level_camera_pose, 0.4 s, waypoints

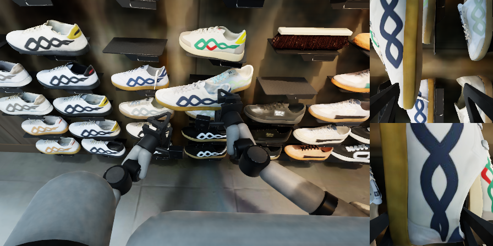R 117 399 480, -23 2 97, 0 -100 2, 68. L -55 454 426, 50 -1 86, 1 100 1, 73. Base. Camera 622, 0 73 68, 100 0 0
R529600370477502597500400502068 L486614357550499586501600501073 B500500500

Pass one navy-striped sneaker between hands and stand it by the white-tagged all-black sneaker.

R546614368469503595499400503051 L486614357550499587501600501074
